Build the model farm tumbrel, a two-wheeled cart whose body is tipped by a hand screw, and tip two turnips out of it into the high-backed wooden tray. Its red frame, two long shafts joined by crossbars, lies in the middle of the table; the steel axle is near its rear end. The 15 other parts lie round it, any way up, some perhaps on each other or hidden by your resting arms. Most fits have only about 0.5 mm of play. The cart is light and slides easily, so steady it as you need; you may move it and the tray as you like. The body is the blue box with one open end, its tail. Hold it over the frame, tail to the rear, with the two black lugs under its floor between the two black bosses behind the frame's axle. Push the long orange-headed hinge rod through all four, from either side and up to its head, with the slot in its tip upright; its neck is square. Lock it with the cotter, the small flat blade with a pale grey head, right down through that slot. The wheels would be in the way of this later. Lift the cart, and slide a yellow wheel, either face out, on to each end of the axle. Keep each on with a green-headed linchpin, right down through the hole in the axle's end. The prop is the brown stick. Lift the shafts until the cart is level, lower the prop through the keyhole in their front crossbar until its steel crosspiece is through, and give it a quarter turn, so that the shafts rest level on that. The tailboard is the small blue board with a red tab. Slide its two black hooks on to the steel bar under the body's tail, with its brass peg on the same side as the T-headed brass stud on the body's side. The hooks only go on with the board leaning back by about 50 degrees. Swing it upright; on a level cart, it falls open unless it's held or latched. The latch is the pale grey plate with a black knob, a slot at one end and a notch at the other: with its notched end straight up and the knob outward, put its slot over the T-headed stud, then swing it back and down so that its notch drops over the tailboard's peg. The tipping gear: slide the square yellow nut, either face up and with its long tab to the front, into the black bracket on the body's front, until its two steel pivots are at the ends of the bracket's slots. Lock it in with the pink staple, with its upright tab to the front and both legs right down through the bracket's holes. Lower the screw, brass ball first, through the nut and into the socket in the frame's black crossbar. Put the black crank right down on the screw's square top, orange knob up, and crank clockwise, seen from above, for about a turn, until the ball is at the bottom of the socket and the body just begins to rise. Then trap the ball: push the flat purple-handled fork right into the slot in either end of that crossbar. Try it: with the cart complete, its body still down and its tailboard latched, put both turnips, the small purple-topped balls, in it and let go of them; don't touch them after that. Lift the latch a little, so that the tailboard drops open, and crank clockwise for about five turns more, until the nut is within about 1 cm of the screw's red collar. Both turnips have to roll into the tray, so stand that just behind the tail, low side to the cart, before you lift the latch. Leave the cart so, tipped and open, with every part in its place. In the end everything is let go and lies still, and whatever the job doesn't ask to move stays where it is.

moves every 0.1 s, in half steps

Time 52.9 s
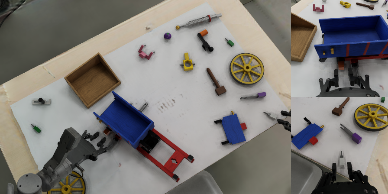C572 R616753315430560539551504586024e656636280 L474753300560549563576488436022e454695186

R487508510
R486518509
R487522506
R488520502500500500494
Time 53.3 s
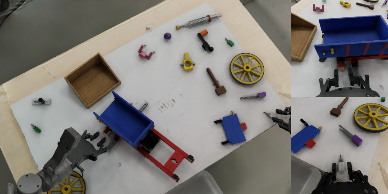C572 R613756317430559540552504585023e655638283 L474753300560549563576488436022e454695186

R490518503498500499494
R494514504498500499495
R495510502
R496508500
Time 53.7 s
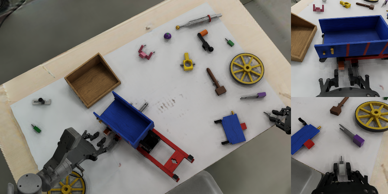C572 R611759317430560539552505585019e653640285 L474753300560549563576488436022e454695186

R498506499
R500502500500500500481e505502493
R502500501500500500481e506500491
R508502497501500498489
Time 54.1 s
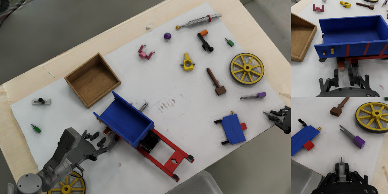C572 R611759317430559540552505585011e653641284 L474753300560549563576488436022e454695186

R506502496501500498489
R504500500500502500489
R504494500
R503488499
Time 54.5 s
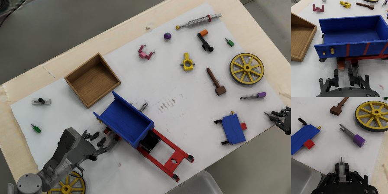C572 R611759317430559540552505585011e654640284 L474753300560549563576488436022e454695186

R502478501
R499472504
R500464504
R500458504
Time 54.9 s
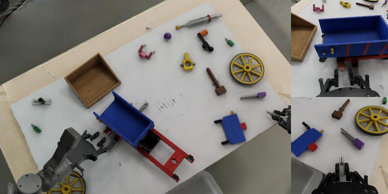C572 R611753317430560539552505585011e656635280 L474753300560549563576488436022e454695186

R502472505
R500488504
hold
hold
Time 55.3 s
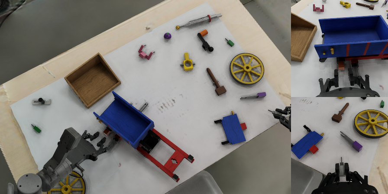C572 R611751317430559540553505585011e657632278 L474753300560549563576488436022e454695186

hold
R485490505500494494490
R470482505500490489490
R450470517503488488490
R437470518501484487490
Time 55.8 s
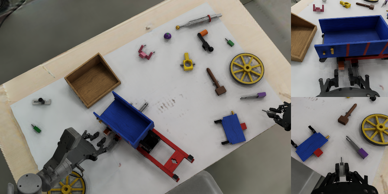C572 R604748317433566533545501589011e659628274 L474753300560549563576488436022e454695186

R452474518503488493490
R451480515503488493490
R441484513501484487490
R431478516500482489490
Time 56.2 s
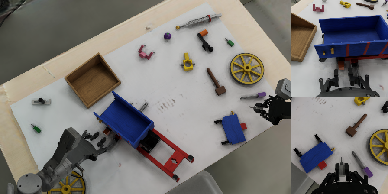C572 R593745320435572526535498594011e659627272 L474753300560549563576488436022e454695186

R431480516500482489490
R429484517500482489490
R426484514502482490490
R426486512502480490490
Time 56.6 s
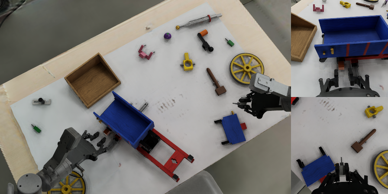C572 R580742322440578517522495597011e658629275 L474753300560549563576488436022e454695186

R425488511499478491490
R426488514498480493490
R426490512499482491490
R425492511499480491490
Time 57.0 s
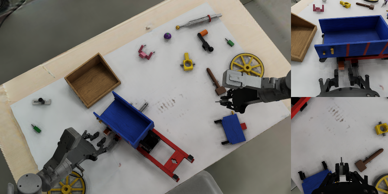C572 R566741324445583507508496600011e655636282 L474753300560549563576488436022e454695186

R425492511498480493490
R428492512498480493490
R429494511498480493490
R456496508520452497490
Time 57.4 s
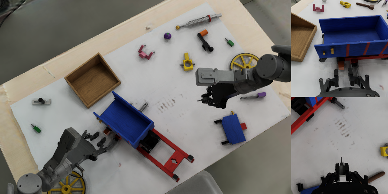C572 R553740326449586499488494599011e648642291 L474753300560549563576488436022e454695186

R483496504542424502490
R500500500547420501490
R499500497547420501490e502508494
R501502498547420501490e502510494
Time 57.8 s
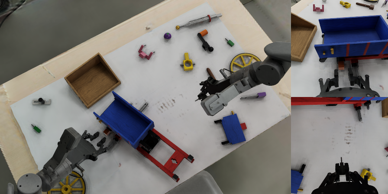C572 R552739326449586499435462566011e647643292 L474753300560549563576488436022e454695186

R502504494547420501490
R500502496547420501490
R499500497547420501490
R498500499547420501490
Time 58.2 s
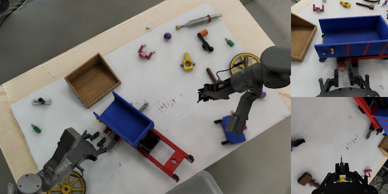C572 R552740326449586500414449499011e647644292 L474753300560549563576488436022e454695186

R497502497545418501490
R497500497545418501490
R497500497547418501490
R498500495547418501490
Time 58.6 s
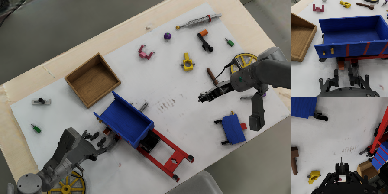C572 R552740327449586500436463433011e647644293 L474753300560549563576488436022e454695186

R498500493545418501490
R498500495544418502490
R497500497546418503490
R500500496547420501490e504506495
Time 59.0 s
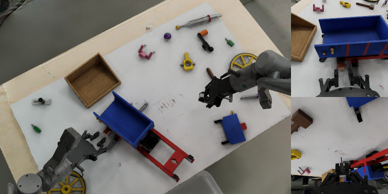C572 R552740327449586499492495400011e646644293 L474753300560549563576488436022e454695186

R500500496547420501490e504504495
R472504495522448498490
R444502501500474494490
R448496505499486497490
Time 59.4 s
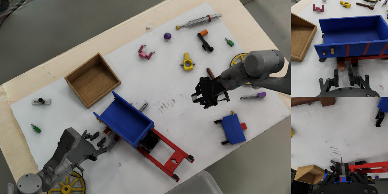C572 R545740326451587494526508404011e641647297 L474753300560549563576488436022e454695186

R450498508499486497490
R439504506496482494490
R421500503496478494490e420506556
R454500503500486496490e446488539
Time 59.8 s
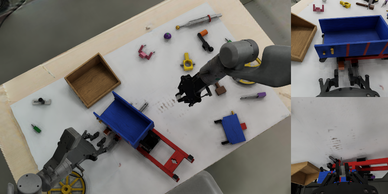C572 R534741327456589486538505408011e629650306 L474753300560549563576488436022e454695186

R454500508499486497490
R442506505496480494490
R424504502496476494490
R455502504497486497490e436482526
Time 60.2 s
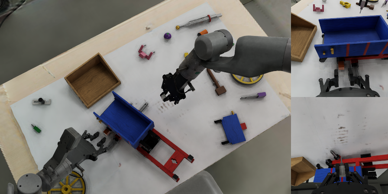C572 R522741327461589478550501413011e615650312 L474753300560549563576488436022e454695186

R455506504497486497490e432478525
R446512506496480494490
R427510499495476496490
R435516502495478496490
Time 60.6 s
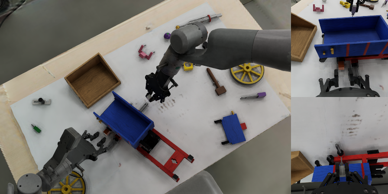C572 R511743328467589469562496422011e598649316 L474753300560549563576488436022e454695186

R442516501493480497490e396496502
R453518499494484498490e405492497
R465514508500486496490
R480508503499492497490
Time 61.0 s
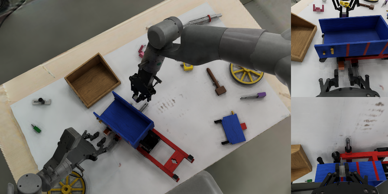C572 R502746328472589463570493429011e581649315 L474753300560549563576488436022e454695186

R482510497498494499490
R486512499496494499490e452498490
R482512497496494499490e447494487
R491510505501494496490
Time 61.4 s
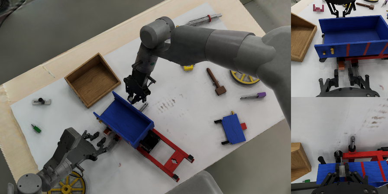C572 R498747327474588460573491433011e573650313 L474753300560549563576488436022e454695186

R490508503501494498490
R490508498
R491510496498496499490
R490508498496494499490e462510483
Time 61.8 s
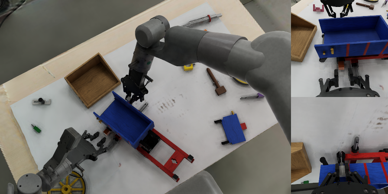C572 R496748327476587458576490435011e568652311 L474753300560549563576488436022e454695186

R491506496e468504487
R501508503
R502504501
hold
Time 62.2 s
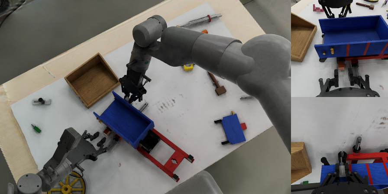C572 R496749328476587458576489436011e565652309 L474753300560549563576488436022e454695186

hold
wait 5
R503500499503500499490
R503502497503500497490
R502502501
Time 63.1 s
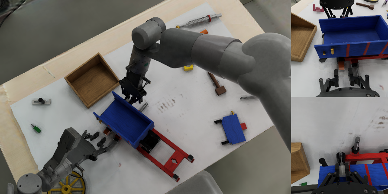C572 R496750327478588458576489436011e565652310 L474753300560549563576488436022e454695186

R501506503
R502508501
R503510499
R500508500
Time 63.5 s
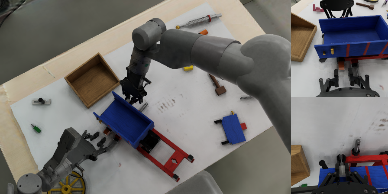C572 R496751327478588458576489436011e564653309 L474753300560549563576488436022e454695186

R500508500
R500508500
R500510500
R500510500
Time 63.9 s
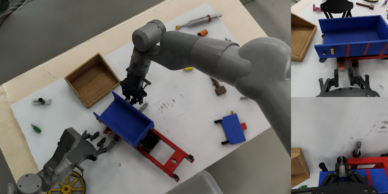C572 R496753327478588458576489436011e564654309 L474753300560549563576488436022e454695186

R502508501
R502506501
R500506500
R500504500
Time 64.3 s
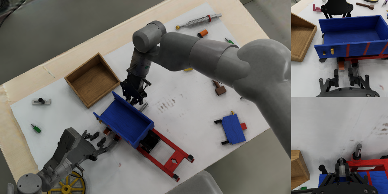C572 R496754327478588458576489436011e563655308 L474753300560549563576488436022e454695186

hold
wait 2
R500502500500500500514
R500502500500500500508
R500500500500500500505
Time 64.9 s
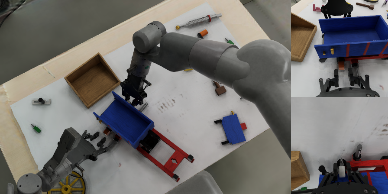C572 R496754327478588459576489436019e563655308 L474753300560549563576488436022e454695186

hold
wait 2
R501494503
R501490503
R503482508
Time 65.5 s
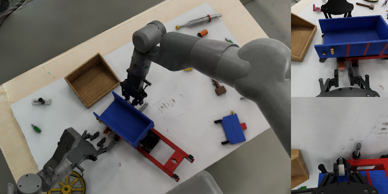C572 R497753327478588458576489436019e564654309 L474753300560549563576488436022e454695186

R504474510
R506464513
R506458513
R514468514503508499519
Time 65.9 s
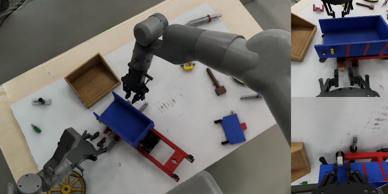C572 R498747329478588459576489435022e568649311 L474753300560549563576488436022e454695186

R523480511503516497519
R546484514506522496513
R560484517508528497500
R570484519506528496500
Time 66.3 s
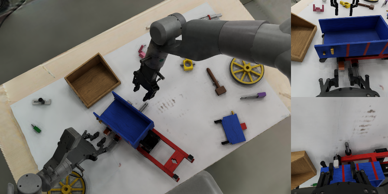C572 R508744332474591467563490423037e581640316 L474753300560549563576488436022e454695186

R571486517503526497500
R564488517505524498500
R566490518505524498500
R567490516504524500500
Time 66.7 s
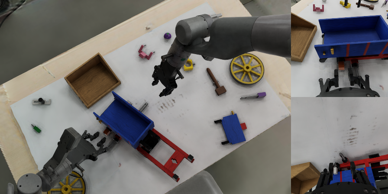C572 R521742335471592476548492412037e596635317 L474753300560549563576488436022e454695186

R572492518504524500500
R545494511503516499500
R543496511503516499500e553504491
R557496514504520501500e569506484
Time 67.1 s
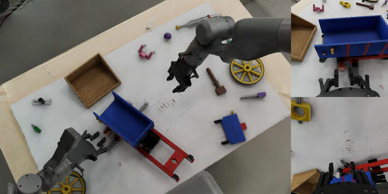C572 R532741338468593483535495407037e609633315 L474753300560549563576488436022e454695186

R572498518502524501500
R547498512502516501500
R544498513502516501500
R559498515502520501500
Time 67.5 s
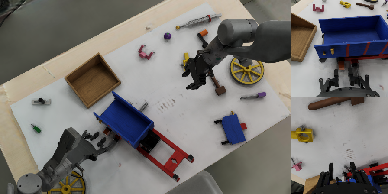C572 R544741341466593489522496403037e620633312 L474753300560549563576488436022e454695186

R574500521504524501500
R547498512502516501500
R547500512501516503500
R558500517503522503500e556512466
